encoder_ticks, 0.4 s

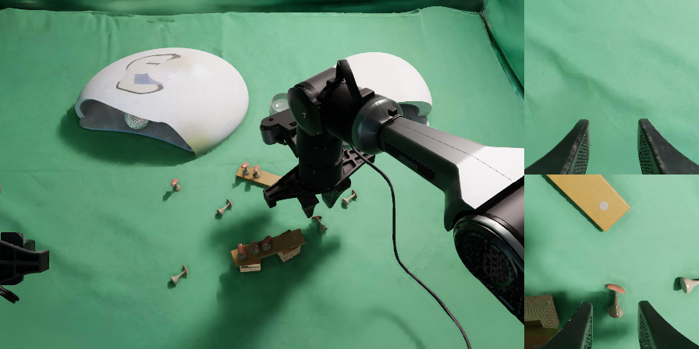R joints 32 118 -86 2 68 4, 316 -96 49, -10 -6 -99, 42 -91 1, 28. L joints -16 52 -36 13 51 -18, 208 282 153, 50 0 -86, -2 -100 0, 30. Camera -1 -13 681, 50 0 -86, -1 -100 0
2410,3394,1074,2066,2818,2097,28,1869,2638,1642,2200,2623,1846,30

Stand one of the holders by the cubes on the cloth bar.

2403,3444,1087,2073,2789,2096,28,1869,2638,1642,2200,2623,1846,30
